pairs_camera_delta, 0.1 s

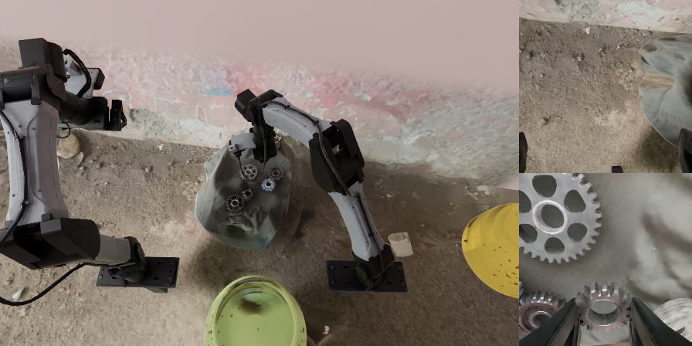R 9 -55 994, -2 47 88, -19 -87 46, 34. L -368 -122 726, 1 3 100, 100 2 -1, 98. Camera 886, 1 -49 -87

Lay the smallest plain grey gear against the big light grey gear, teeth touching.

R: position x=+1 y=+12 z=+16 rotation rx=-1.0 ry=-1.5 rz=-4.5 grip=-14 | L: position x=+0 y=+0 z=+0 grip=+1
